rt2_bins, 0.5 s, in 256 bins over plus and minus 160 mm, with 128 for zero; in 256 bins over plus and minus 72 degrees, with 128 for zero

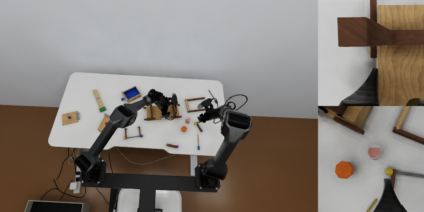R 352 -303 143, 29 31 -91, 58 -81 -9, 49. L 425 -84 59, 1 -29 -96, -99 -14 3, 84. Camera -146 -27 1200, 47 0 -89, 5 -100 2

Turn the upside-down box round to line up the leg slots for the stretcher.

0 128 128 128 128 128 128 129 129 128 121 128 128 129 146
